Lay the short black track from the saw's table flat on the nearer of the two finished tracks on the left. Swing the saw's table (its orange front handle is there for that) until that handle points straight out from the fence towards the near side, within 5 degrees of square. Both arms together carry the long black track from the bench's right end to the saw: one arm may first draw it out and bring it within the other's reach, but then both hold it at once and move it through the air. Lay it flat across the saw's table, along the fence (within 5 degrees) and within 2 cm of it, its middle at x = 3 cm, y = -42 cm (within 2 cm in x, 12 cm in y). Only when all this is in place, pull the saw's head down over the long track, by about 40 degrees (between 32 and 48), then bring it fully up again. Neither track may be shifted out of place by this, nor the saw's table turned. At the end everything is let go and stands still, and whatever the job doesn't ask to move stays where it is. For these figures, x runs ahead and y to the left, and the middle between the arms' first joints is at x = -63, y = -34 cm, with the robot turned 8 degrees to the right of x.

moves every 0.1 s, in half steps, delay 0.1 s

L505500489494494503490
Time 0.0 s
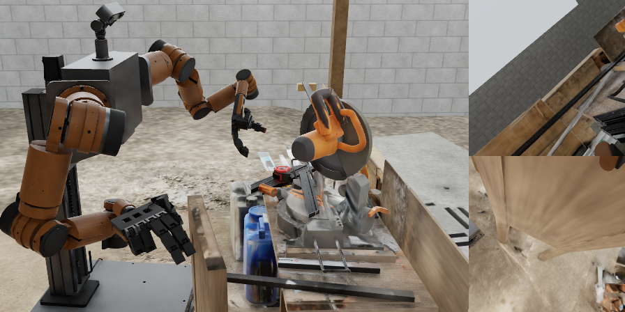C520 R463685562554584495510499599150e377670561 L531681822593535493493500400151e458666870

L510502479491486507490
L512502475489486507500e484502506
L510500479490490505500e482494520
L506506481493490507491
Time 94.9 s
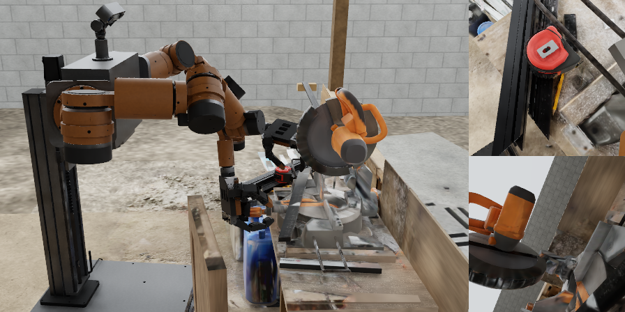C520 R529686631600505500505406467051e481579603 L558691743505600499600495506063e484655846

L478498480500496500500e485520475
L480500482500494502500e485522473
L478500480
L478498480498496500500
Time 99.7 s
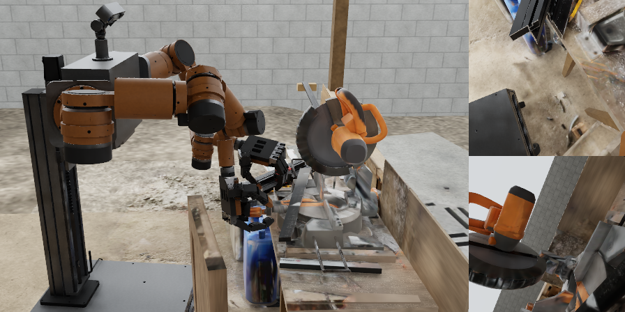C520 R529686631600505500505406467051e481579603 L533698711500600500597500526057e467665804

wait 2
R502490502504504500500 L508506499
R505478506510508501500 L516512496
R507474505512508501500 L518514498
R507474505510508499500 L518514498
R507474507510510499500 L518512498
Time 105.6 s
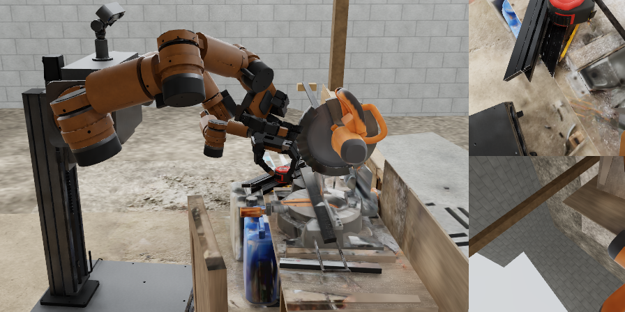C520 R544624646572536441442486420065e469550567 L545689725500600500597500526057e476663817

R504492502506504499500 L496490517e491508509
R504490502506506499500 L496488521
R504490504506506501500 L496486522
R504490504508506501500 L496486522
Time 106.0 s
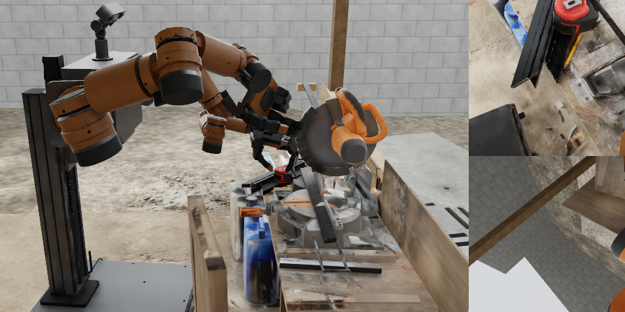C520 R545622647570538440439490422065e467549567 L544686730500600500597500526057e475664820

R504488504508506499500 L496486522
R504490502508506499500 L494486523
R504490504508506499500 L494486523
R502492504506506501500 L498490516
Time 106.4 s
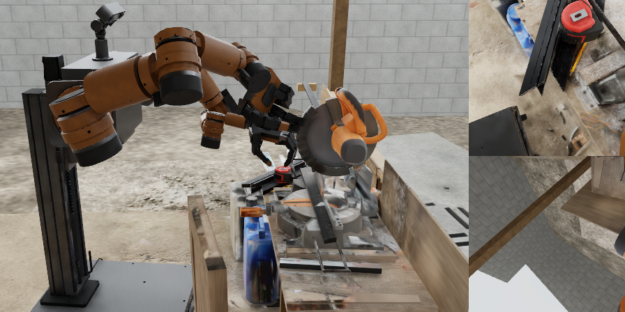C520 R546620648567542439435495424065e467549566 L543683735500600500597500526057e476664824

R505486506510508501500 L501496506
R511478507514512501500
R511478509516512500500
R507484507512508499500
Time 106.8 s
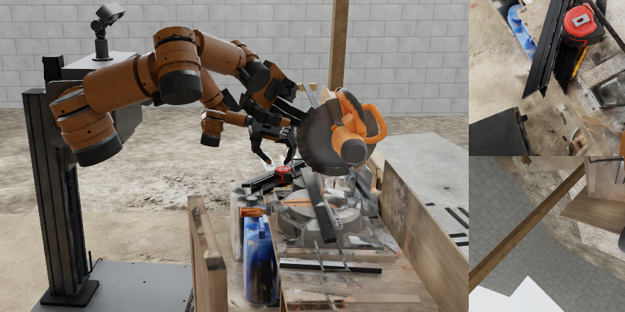C520 R548616649562548439429501429065e467549566 L543682736500600500597500526057e476664826

R507484505512510501505
R511480509516512500505
R511478511516512500500
R507484507512510501500
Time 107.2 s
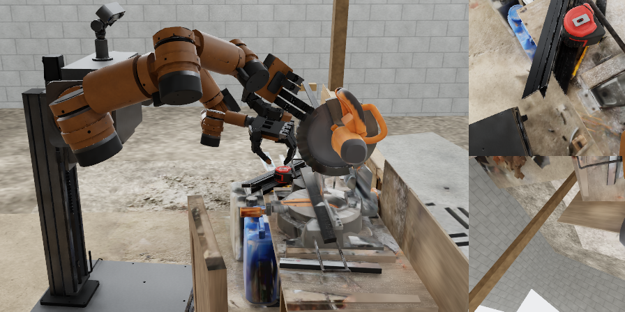C520 R550612651557556439423509436070e467549565 L543682736500600500597500526057e477664826

R509484509510508501500
R511482513514510501500 Le510492501
R513480513516512500500 Le512490503
R509484511512510501500
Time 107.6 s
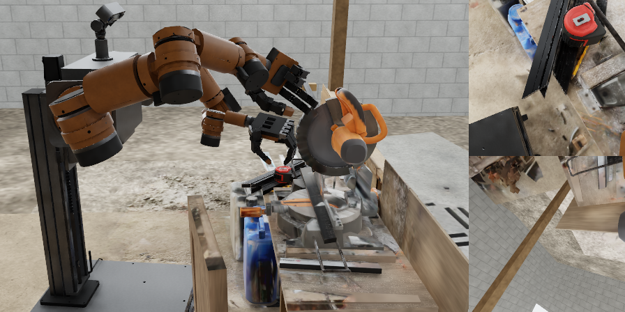C520 R552608653552562441418515444070e467548566 L543682736500600500597500526057e477663826

R509482511512510501500
R513482513514510501500
R513482513514510501500
R511482513514512501500
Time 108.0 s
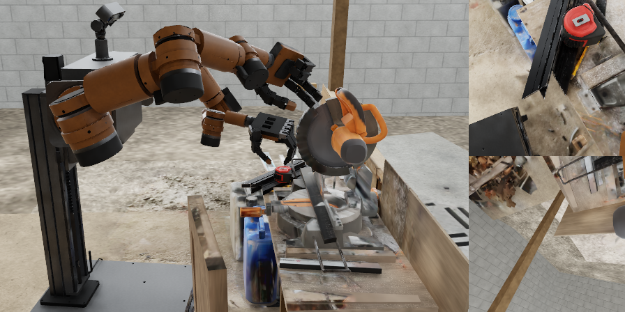C520 R555604656546570445413520454070e467548568 L543682736500600500597500526057e478663826

R507488507506506499500
R509490509506504501500
R513484513512510501500
R513482513512510501500 Le512490501
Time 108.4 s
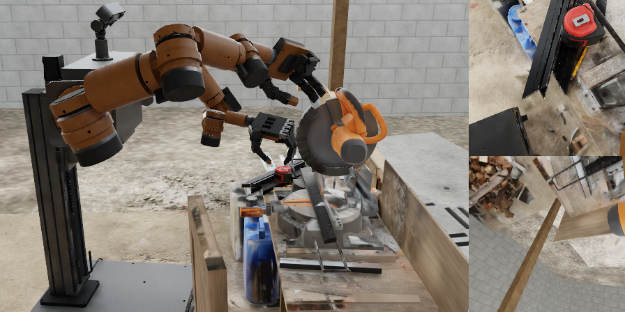C520 R557601658542573447411523460070e467548570 L543682736500600500597500526057e478663826

R514482515512510501500 Le512490503
R511486511510508499500
R511488511508506499500
R515486513510510501500
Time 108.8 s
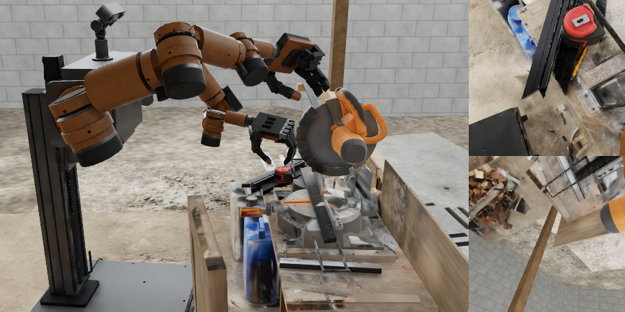C520 R560597661539578451409526469070e467547573 L543682736500600500597500526057e479662827

R516484515510510501500
R516482515510508499500
R513484513510508499500
R515486513510510501500
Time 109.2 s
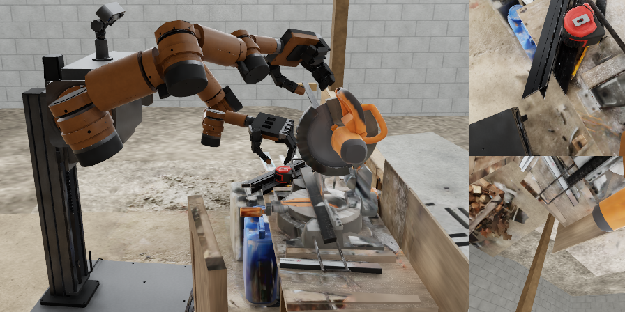C520 R563594664535582455407528478070e467547578 L543682736500600500597500526057e480661827

R517486512510510501500 Le510490501
R517486512510510499500 Le512490501
R517486512510510499500
R517486512510508501500
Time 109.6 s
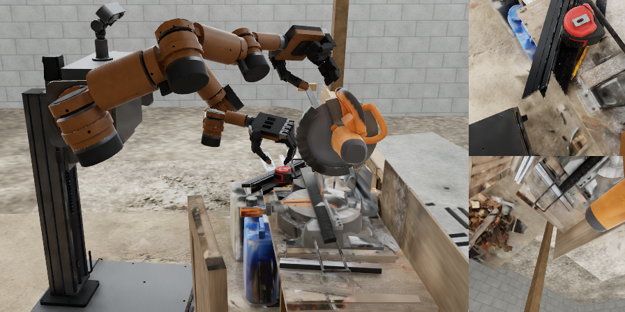C520 R567591667531586459405529488070e466547583 L543682736500600500597500526057e481661827

R519488512510510501500
R521490512512510501500
R521490512512510501500
R521490512510512501500
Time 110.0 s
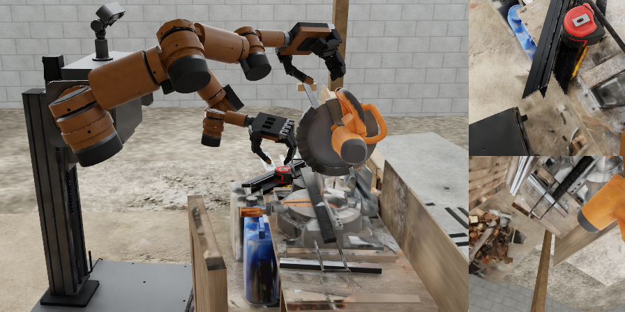C520 R571588669528589465404529498070e467548589 L543682736500600500597500526057e481660827

R517492510508508499500
R519496508508508501500 Le510490501
R523500506510510503500 Le512490501
R521500506510508501500
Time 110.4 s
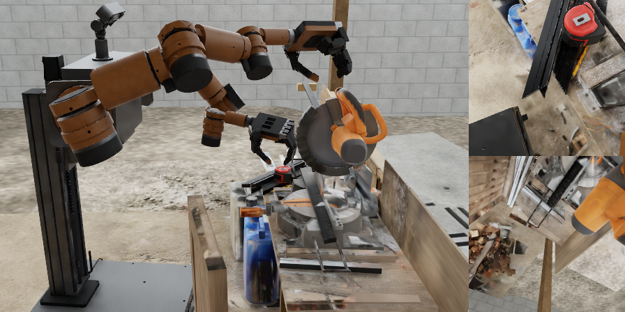C520 R576586671524592470404528507070e467550595 L543682736500600500597500526057e482660828

R519500504508508501500
R517500504508508501500
R513500505506506501500
R512504501504504502500
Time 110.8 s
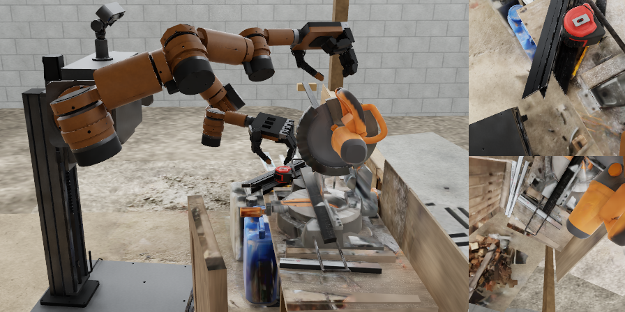C520 R580586672522594475405526515070e468552599 L543682736500600500597500526057e482659828

R512506499506504501500
R510506499504504502500
R508506499504504502500 Le510490501
R508506501504504502500 Le510490501
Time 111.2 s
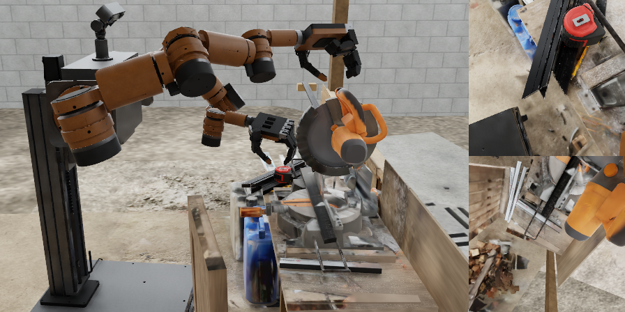C520 R582587672520595477405524519070e469554601 L543682736500600500597500526057e482659828

R508506499502504502500
R506504499
R506504499502502502500
R506504499504502502500
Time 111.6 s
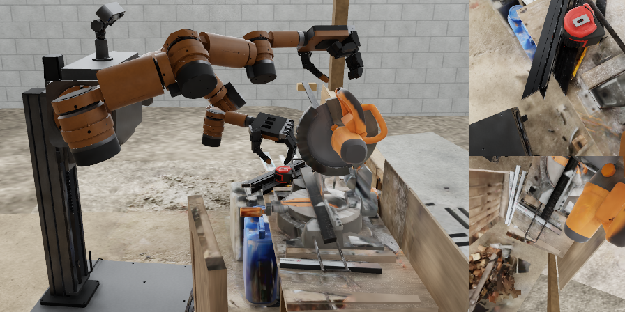C520 R584588672518596479405523522070e469556603 L543682736500600500597500526057e483658828

R504502502
R504502500502502500500
R504504500
R504504500502502500500 Le510490501
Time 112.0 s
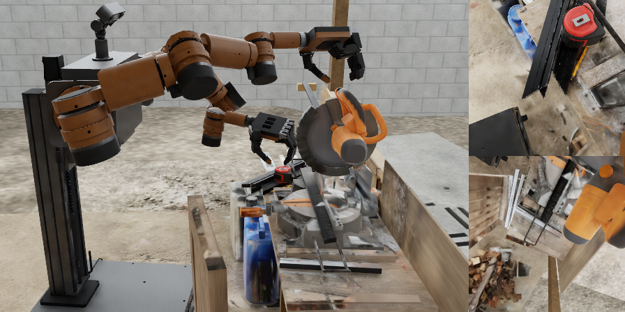C520 R585589672518597481405522524070e470557604 L543682736500600500597500526057e484658828

R504502500 Le510490501
R504502500500502502500
R504502500
R504502502502502500500
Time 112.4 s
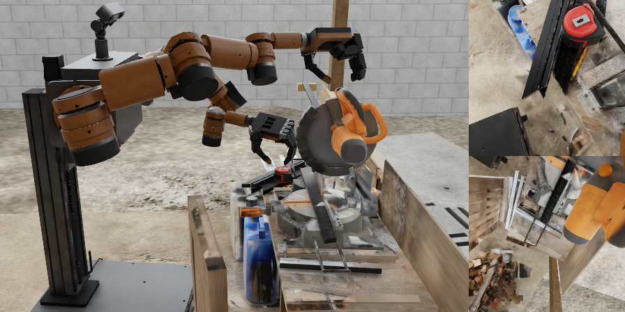C520 R586589671517597481406521525070e470558605 L543682736500600500597500526057e485657828

R504502500504502500500
R504504500
R504504498
R504502500502502502500
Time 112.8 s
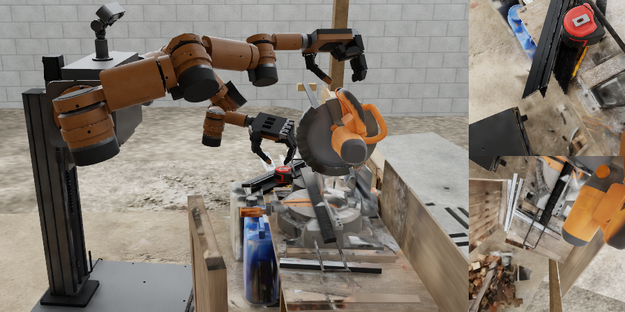C520 R587590672517597483406521526070e470559605 L543682736500600500597500526057e485657828

Le508490499
Le508492499
hold
hold
